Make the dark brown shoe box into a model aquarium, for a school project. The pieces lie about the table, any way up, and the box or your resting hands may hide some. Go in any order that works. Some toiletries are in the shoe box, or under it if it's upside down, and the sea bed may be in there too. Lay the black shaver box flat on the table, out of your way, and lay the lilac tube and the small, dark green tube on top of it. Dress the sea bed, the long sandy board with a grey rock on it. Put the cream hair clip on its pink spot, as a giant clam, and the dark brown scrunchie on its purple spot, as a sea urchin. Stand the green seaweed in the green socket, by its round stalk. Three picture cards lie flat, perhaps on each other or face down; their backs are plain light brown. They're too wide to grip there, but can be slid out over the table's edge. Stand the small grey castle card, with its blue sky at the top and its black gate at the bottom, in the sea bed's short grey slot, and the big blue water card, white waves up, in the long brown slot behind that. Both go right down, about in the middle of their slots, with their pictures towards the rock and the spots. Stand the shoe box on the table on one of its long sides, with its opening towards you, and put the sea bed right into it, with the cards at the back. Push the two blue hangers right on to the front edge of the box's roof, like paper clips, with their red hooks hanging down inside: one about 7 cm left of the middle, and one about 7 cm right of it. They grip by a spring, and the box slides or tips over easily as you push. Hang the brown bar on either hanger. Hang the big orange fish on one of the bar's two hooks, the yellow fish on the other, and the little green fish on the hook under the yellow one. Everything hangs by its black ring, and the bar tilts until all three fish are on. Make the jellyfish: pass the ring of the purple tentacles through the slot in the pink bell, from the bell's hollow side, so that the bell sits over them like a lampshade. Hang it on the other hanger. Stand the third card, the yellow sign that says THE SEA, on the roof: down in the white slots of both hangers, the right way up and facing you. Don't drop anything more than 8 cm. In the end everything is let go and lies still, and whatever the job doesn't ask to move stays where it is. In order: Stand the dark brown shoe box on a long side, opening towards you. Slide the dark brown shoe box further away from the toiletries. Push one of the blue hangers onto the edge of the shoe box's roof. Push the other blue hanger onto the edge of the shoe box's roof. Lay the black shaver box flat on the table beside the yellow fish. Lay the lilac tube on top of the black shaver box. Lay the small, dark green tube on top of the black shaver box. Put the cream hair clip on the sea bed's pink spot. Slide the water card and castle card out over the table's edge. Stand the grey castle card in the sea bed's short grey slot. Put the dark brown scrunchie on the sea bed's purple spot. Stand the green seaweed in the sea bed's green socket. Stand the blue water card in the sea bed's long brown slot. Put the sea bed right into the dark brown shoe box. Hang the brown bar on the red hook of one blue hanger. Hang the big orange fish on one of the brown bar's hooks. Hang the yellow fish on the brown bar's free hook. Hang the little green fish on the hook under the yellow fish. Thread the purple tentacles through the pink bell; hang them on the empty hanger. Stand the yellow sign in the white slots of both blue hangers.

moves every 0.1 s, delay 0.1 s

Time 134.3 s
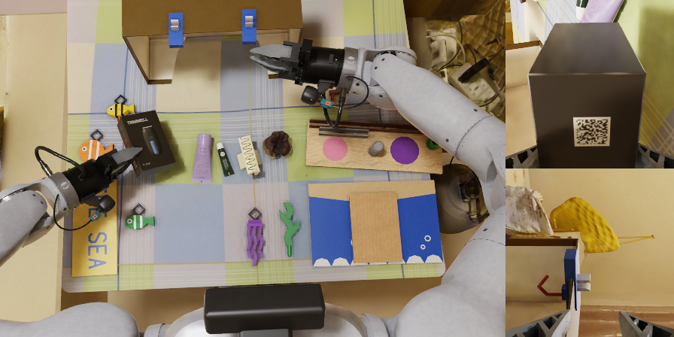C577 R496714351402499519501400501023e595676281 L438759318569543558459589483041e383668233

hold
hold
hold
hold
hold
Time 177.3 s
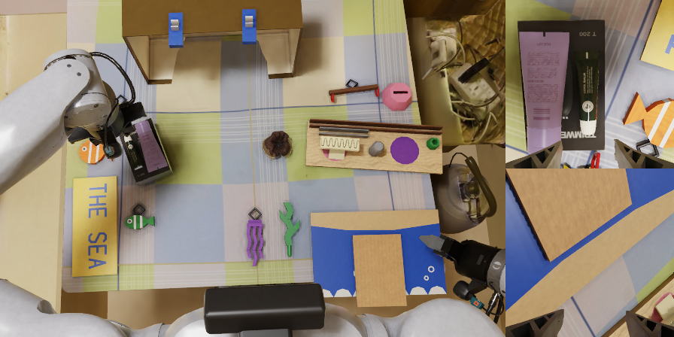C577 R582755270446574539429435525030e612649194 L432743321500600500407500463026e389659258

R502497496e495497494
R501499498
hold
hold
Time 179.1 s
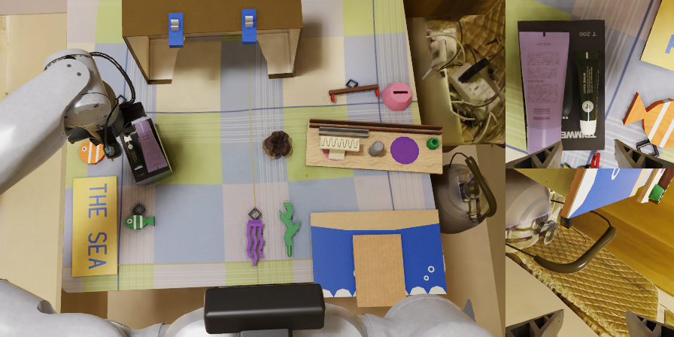C577 R604772238524526594462414534030e573678167 L432743321500600500407500463026e389659258

R414532484505511499500e450537509
R413524497504507500500e456532513
R423517504503504501500e464524513
R439510507e473517511
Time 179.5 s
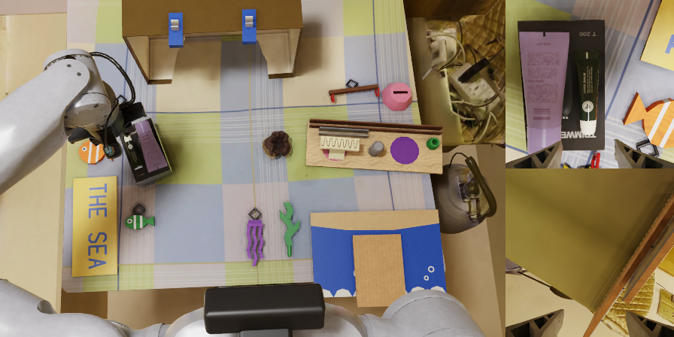C577 R572782230538518591463413533030e555691169 L432743321500600500407500463026e389659258

R464506506e484510507
R485502503e493505504
R497501500
hold
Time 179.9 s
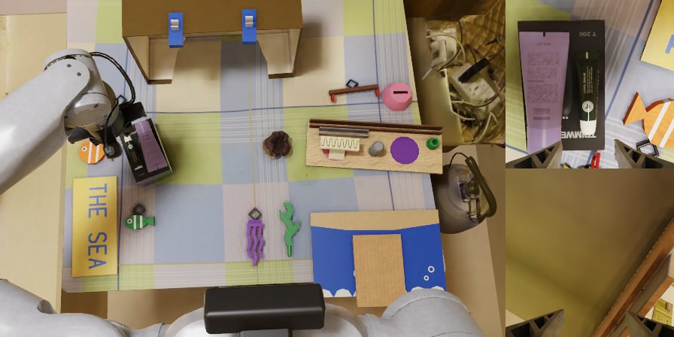C577 R559784232538518591465412532030e549695172 L432743321500600500407500463026e389659258

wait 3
R501500501501497500500e504501501
R506498502502490501500e516500500
R515496502503481502500e533498499
R522494500502474503500e548494500
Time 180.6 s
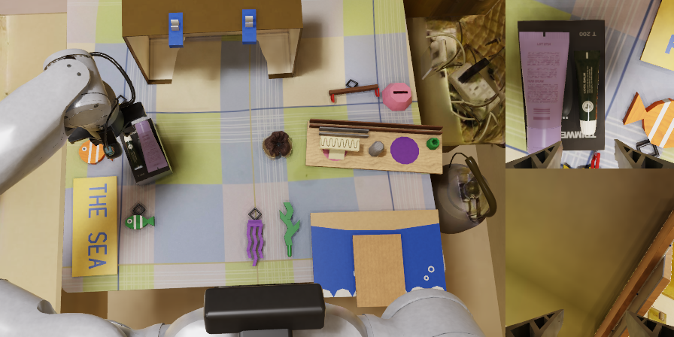C577 R559784232529516594464410526030e554695172 L432743321500600500407500463026e389659258

R525494498500468504500e559491503
R527493495498464505500e565487509
R530492492495463505500e567484515
R531492490491464505500e564480520
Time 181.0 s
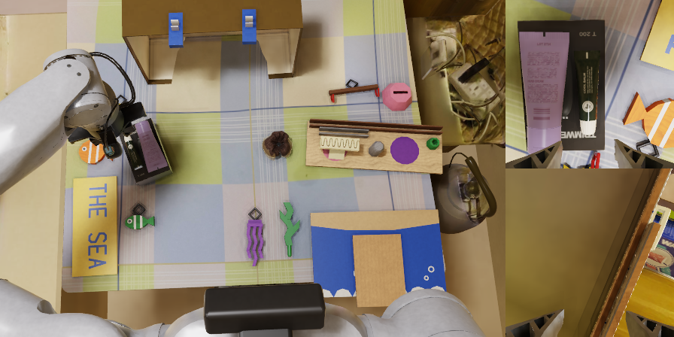C577 R567781232482517597465407510030e575691175 L432743321500600500407500463026e389659258

R530492489489467504500e557479523
R528492489489472503500e547481524
R524493492490479502500e535485521
R516496495494487501500e521490514
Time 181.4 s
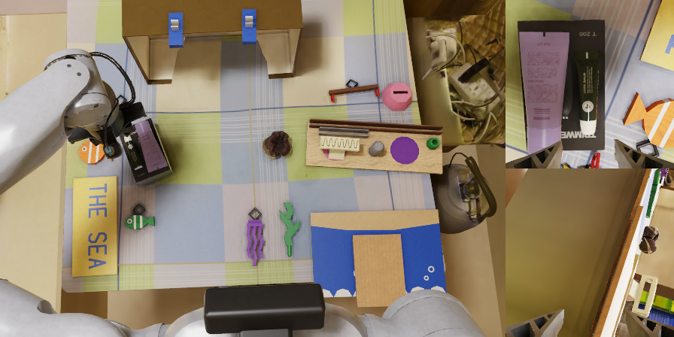C577 R577778227443527577468406510030e595684183 L432743321500600500407500463026e389659258

R507498498498494500500e509496507
R502500500
hold
hold
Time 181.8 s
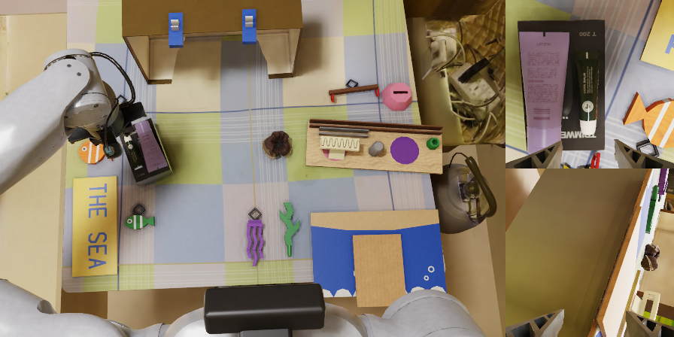C577 R580777227437530571467406510030e600682187 L432743321500600500407500463026e389659258

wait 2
R499499504499496501500e505499505
R497496513497487505500e516499518
R499492524495477507500e528498534
R506490528493472505500e533495544
R511489525493474502500e529491543
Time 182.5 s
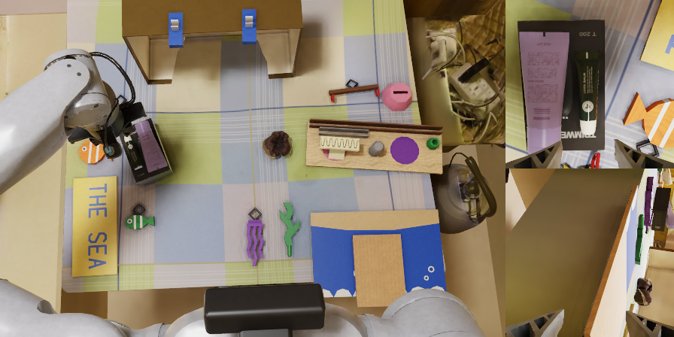C577 R579776231420529553472405511030e606682195 L432743321500600500407500463026e389659258

R510491517495482501500e519492530
R506495509498492500500e508496514
R502499503
hold
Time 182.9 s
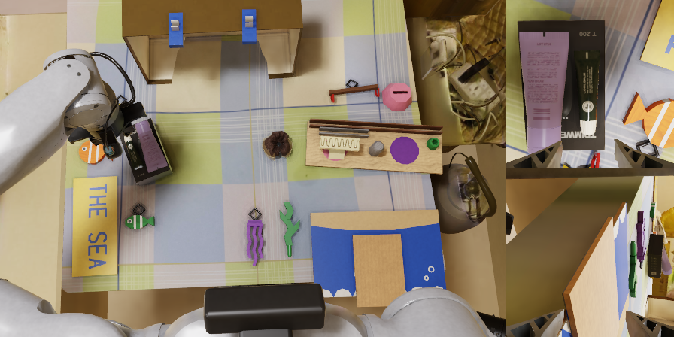C577 R581773237411531533471405511030e612680206 L432743321500600500407500463026e389659258

hold
hold
R497505501
R494509503
R492511505
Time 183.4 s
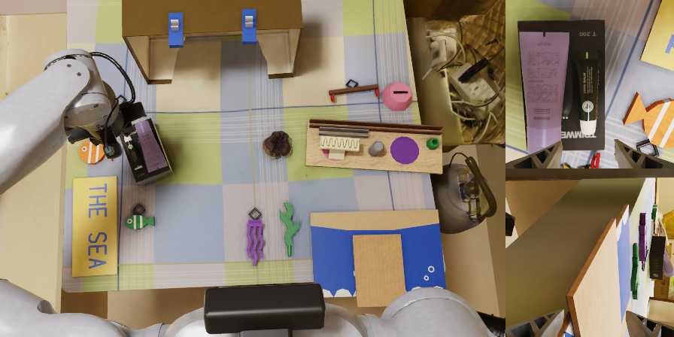C577 R581774237411531532471405511030e612680206 L432743321500600500407500463026e389659258

R490509506
R488507506
R488505505
R487505505
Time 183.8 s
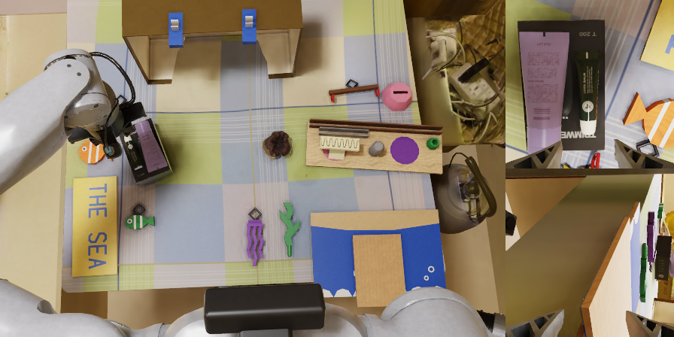C577 R577777239411531533470405511030e611683206 L432743321500600500407500463026e389659258

R486505505
R487503505
R493500502500501501483
R497497501500501501483
